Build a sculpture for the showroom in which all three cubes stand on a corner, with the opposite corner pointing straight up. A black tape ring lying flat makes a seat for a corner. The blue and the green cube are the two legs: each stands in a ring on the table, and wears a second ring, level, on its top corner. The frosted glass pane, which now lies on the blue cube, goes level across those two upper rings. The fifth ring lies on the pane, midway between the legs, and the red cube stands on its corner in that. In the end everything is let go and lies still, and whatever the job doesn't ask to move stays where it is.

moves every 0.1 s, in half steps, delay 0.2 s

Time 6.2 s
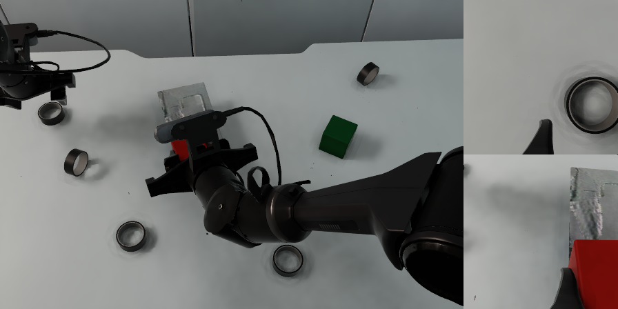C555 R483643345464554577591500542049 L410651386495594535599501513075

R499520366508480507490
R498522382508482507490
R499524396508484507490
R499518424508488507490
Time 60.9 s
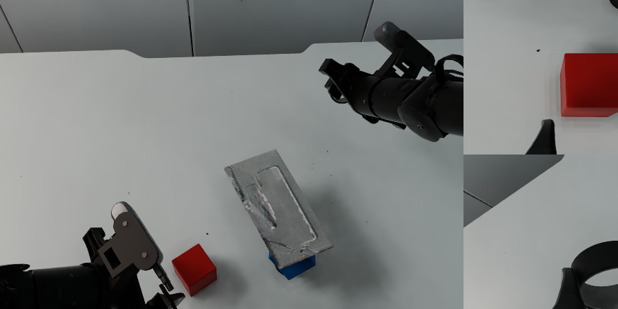C555 R544632373478568570582552476047 L476646301552576538558500419072

R451494395452540525490
R454494407452546533490
R455496417449550537490
R453496423449550539490
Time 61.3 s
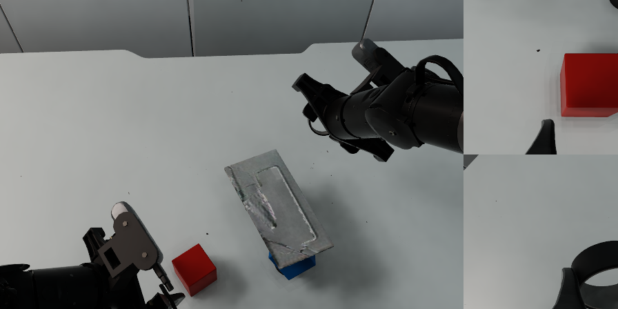C555 R533630354483582555574547453047 L476646301552576538558500419072

R453500425445550536490
R453502425444548534490
R455506427440546530490
R455514427438542528490
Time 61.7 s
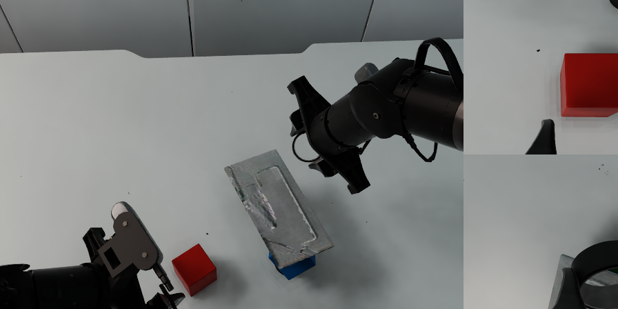C555 R525629341478592533543540419047 L476646301552576538558500419072

R458518431438538524490
R462520437443534520490
R471514454453526515490
R480512465463520510490
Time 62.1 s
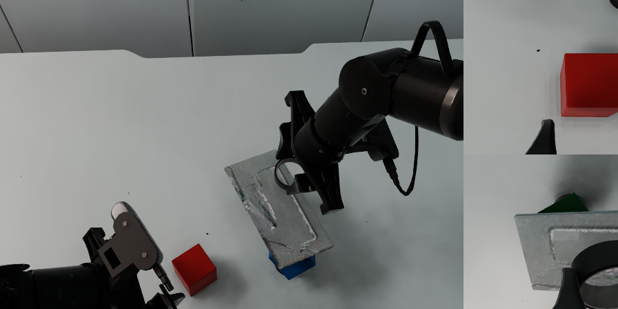C555 R518631331471595512521519404047 L476646301552576538558500419072

R489506481478514507490
R497504492488508503490
R500502498494504502490
hold
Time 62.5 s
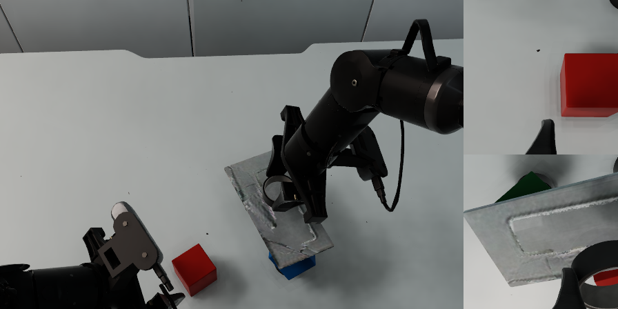C555 R514632326466594499511503401047 L476646301552576538558500419072

hold
hold
hold
hold
hold
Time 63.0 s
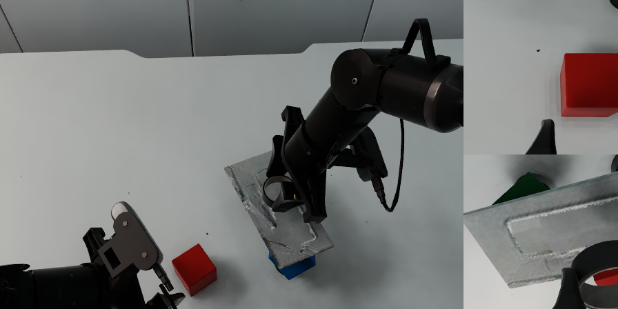C555 R515632326466594498510501401047 L476646301552576538558500419072

hold
R502514500 L515520513502500498500
R502528502498498500490 L530542524
R502538502 L540556531
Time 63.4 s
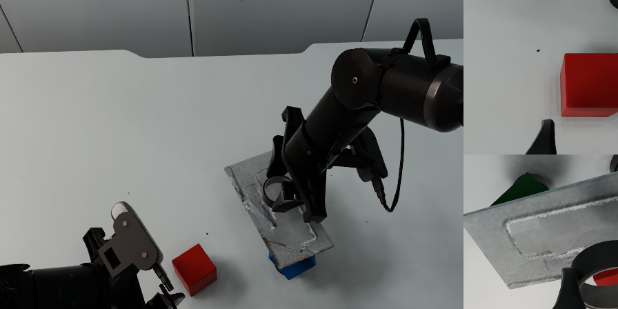C555 R515632326466594497510500400047 L476646301552576538558501419072

R502540500 L544558533
R502532500 L536548526
R502524502 L529536520
R502516502 L519524511
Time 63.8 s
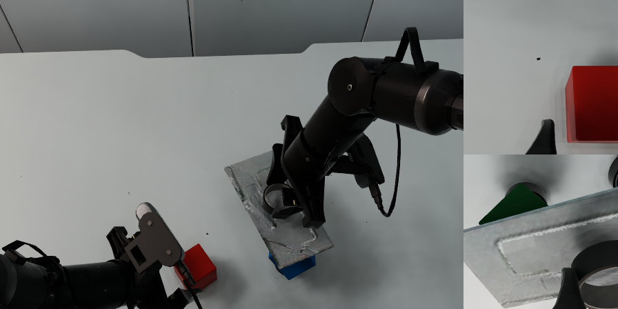C555 R515637325466594494510497401047 L482655306552576538558501419072

R502514502 L514516507
R500510500 L508510503
R500510500 L504506500
R502508500 L502504498
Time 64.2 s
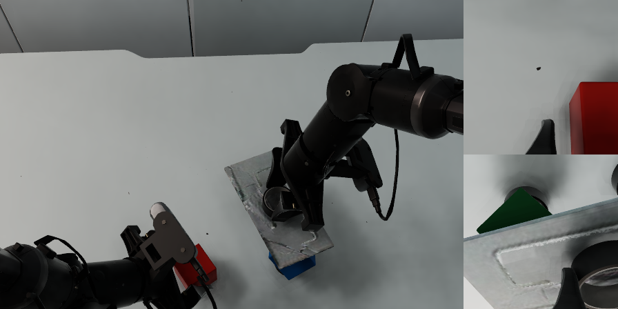C555 R515639326466594494510498401047 L485659308552576539558501419072

R502508500 L502504498
R502506500502498500514 L502506498500502498488
R500504500502500500514 L502506500500502500488
R504486502502500500516 L500504500500500500470
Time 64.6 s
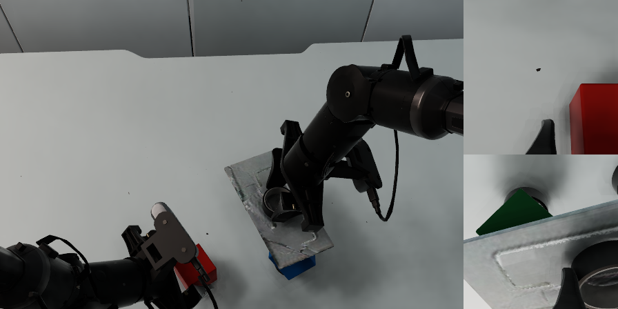C555 R515639325466594494510498401048 L485659308552576539558501419069

R508466503500500500508 L500500500500500500475
R532448504500506500512 L500500500500500500488
R554434506502510498509 L500500500500500500489
R594448506502522498500 L500480500500500500489
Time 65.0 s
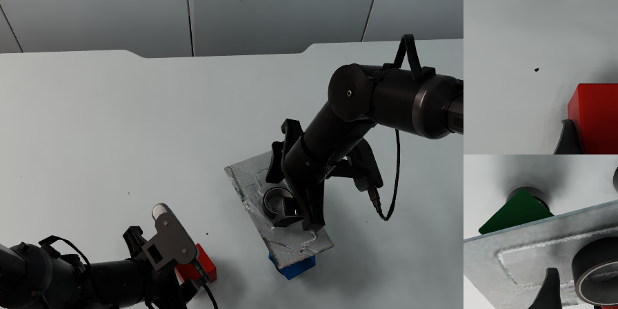C555 R516638326465594495510498400068 L485659308553576538558501419049

R624468504500532498500 L502460500
R634488499498536496500 L508422507502492496490
R629496494498534496500 L515394515507486492490
R599496494500524498500 L528372524509478491490
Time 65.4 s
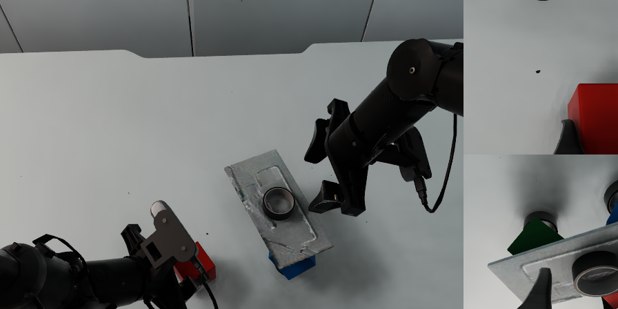C555 R530630328465594501494499400074 L485656308552576539558501419049

R574496495500516498500 L540360531509474491490
R540496495500508498500 L554364540502474496490
R516496493 L559370546496476502490
R505496492 L559396542478470501490
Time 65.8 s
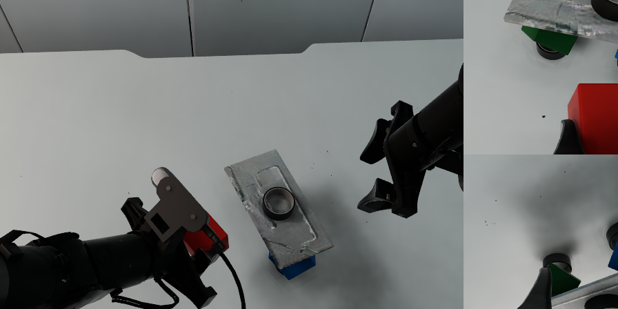C555 R547630328466594506479499402074 L491636312551572548566503425049

R503498492 L554416536464464496490
R502498494 L547448523449458487490
R502498494 L539472517439456480490
R502498494 L535490512434456474490
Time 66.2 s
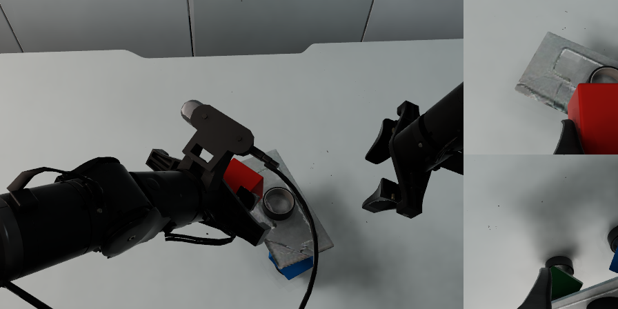C555 R548630328467594507478499402074 L503617321543577547580491440049

R502498494 L533498514430458471490
L533508514428462471490
L533516512428466471490
L531524510431474475490
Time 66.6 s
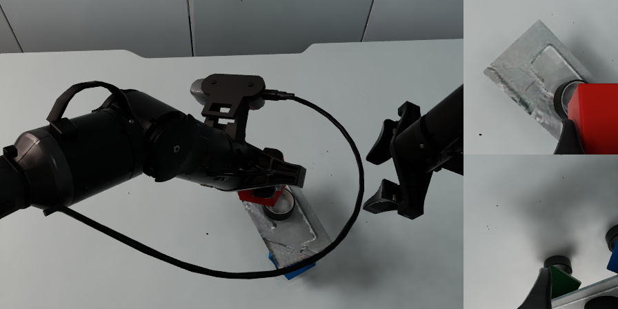C555 R548629328466594507478499402074 L509617324546584530587465466049

L530530508435478478490
L522524503449484483490
L516518501461488485490
L508504499479494491490
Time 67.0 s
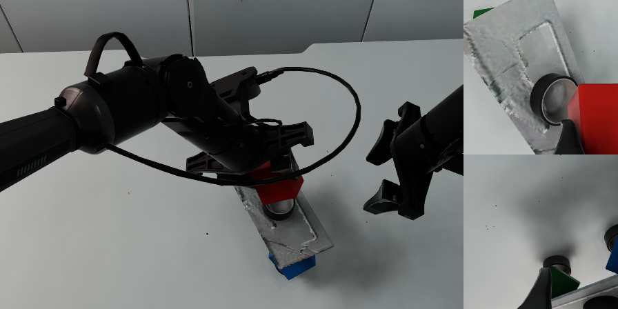C555 R548629328466594506478499402074 L514623326554584506584446497049

L504494498488498495490
L500490496
L498488496
L498490496
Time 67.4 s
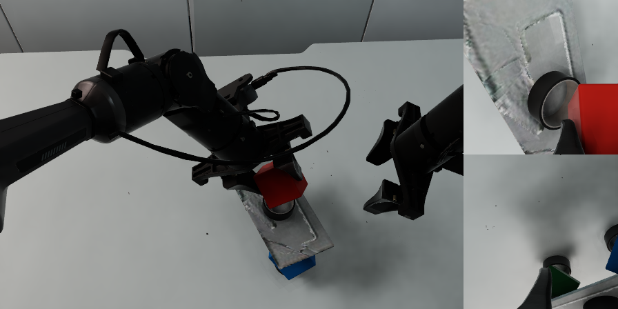C555 R548629328466594506478499402074 L516625327557582498582443507049

L498490498
L500492498
L500492500
L500496500
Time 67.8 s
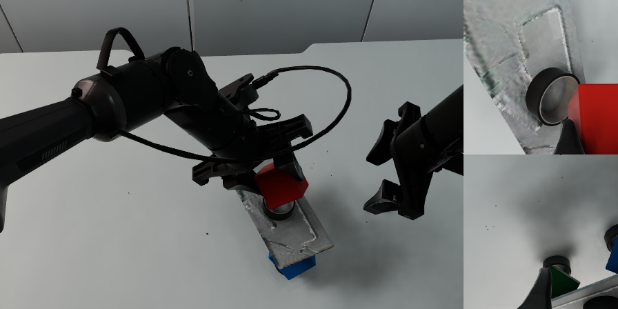C555 R548629328466594506478499402074 L516625326557582497582443507049

hold
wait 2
L502510498502502498490
L504524496504506498490
L502534496506508498490
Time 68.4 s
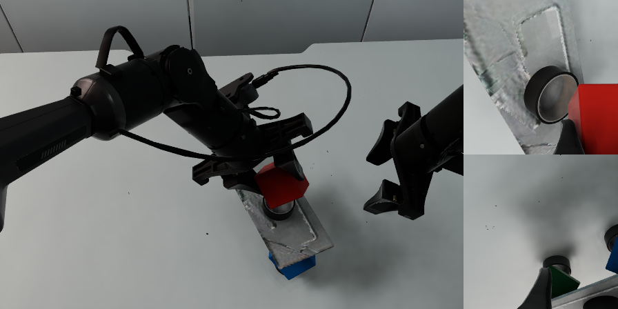C555 R548629328466594506478499402074 L516624326558582497582443508049

L500540500508510501490
L500538500508510503490
L500532500508510503490
L500526500508508503490
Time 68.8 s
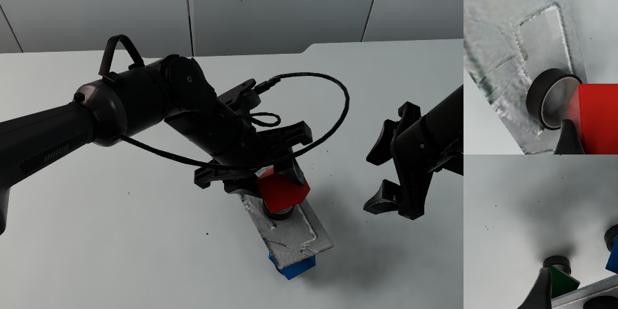C555 R548629328466594506478499402074 L517628326559581497581441502049

L498522502506506500490
L498520500
L498518500
L498516500498496502490
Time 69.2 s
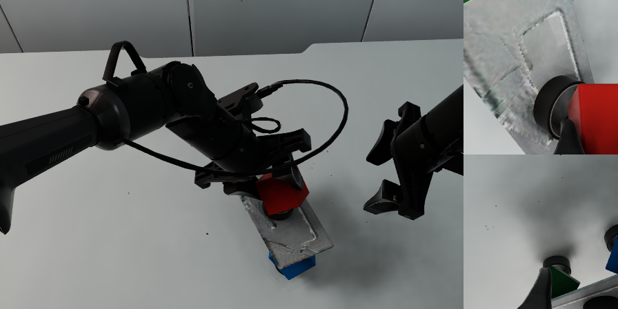C555 R548629328466594506478499402074 L517629326559581497581441497049

L498516500494492504490
L498516500490486503490
L498514500488484503490
L498508500492490501490
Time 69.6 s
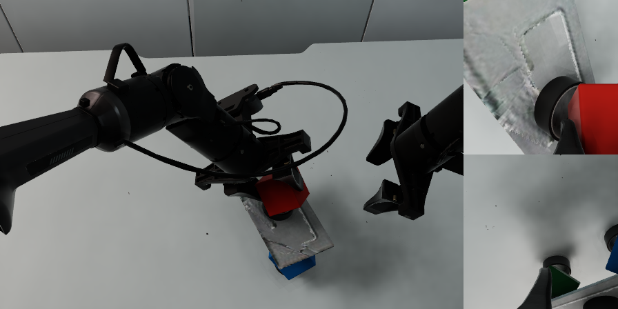C555 R548629328466594506478499402074 L517630326559581497581441499049

L498502500496496502490
L498500500500498502525
L498500500500500502525
L488486501500500502516
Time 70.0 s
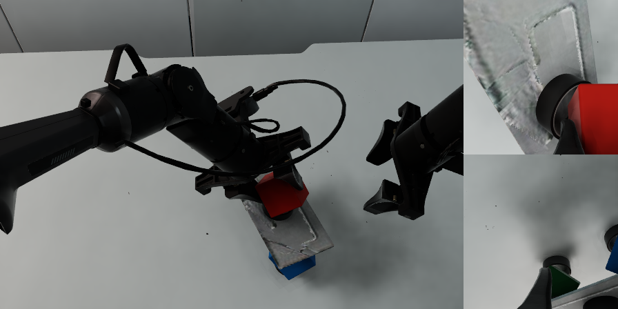C555 R548629328466594506478499402074 L517630326559581497581441507053

L478472501
L462450499
L448436501
L426440497502498502500
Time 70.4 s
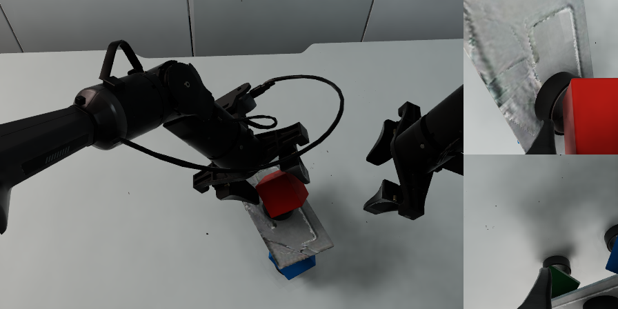C555 R548629328466594506478499402074 L515627326559581498580441508072

L412452492502494504500
L399476481500490504500
L391494475500490504500
L409506476500492504500
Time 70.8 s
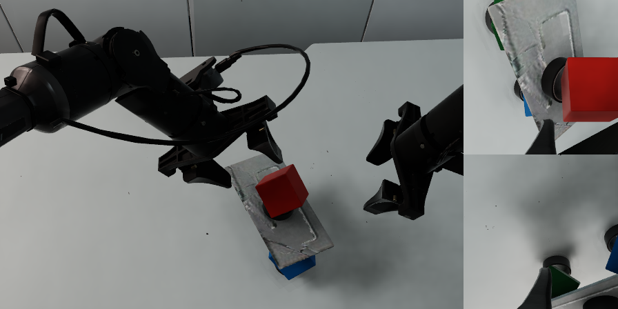C555 R548629328466594506478499402074 L502616326560580501580441511072

L433506480500494502500
L465504488
L486502493
L496502496
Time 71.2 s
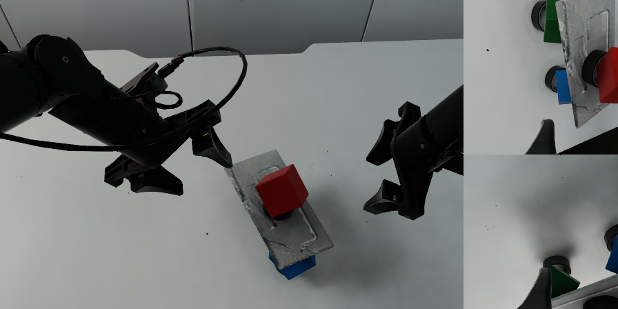C555 R548629328466594506478499402074 L489616323559581504580442516072

L498504496
L498504496
L498504496
L498502496
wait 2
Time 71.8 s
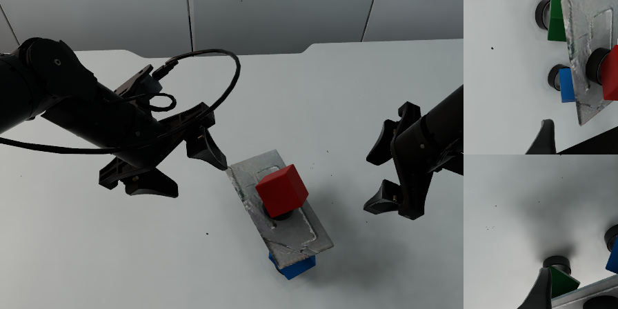C555 R548629328466594506478499402074 L489616323559581503580442515072

hold
hold
hold
hold
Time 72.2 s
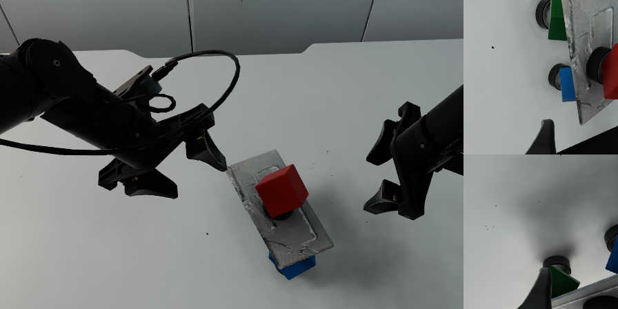C555 R548629328466594506478499402074 L488616323558581503580442515072

hold
hold
hold
hold
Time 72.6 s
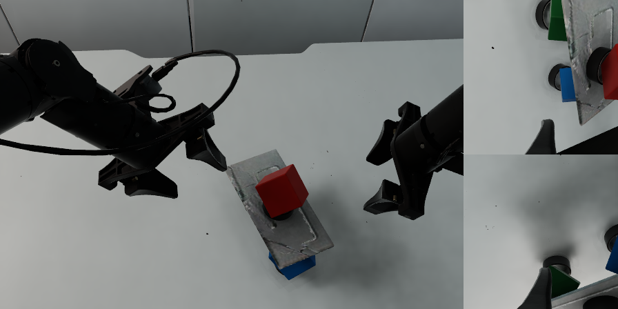C555 R548629328466594506478499402074 L488616323558581503580442515072

hold
hold
hold
hold
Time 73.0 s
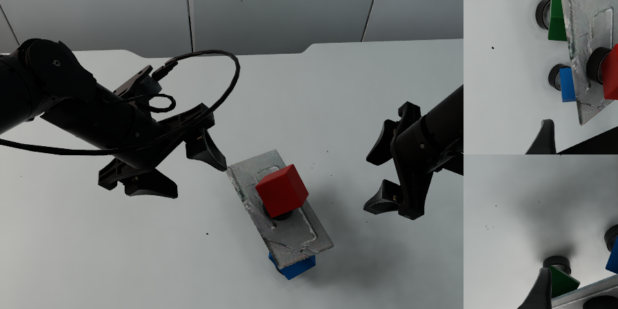C555 R548629328466594506478499402074 L488616323558581503580442515072

done
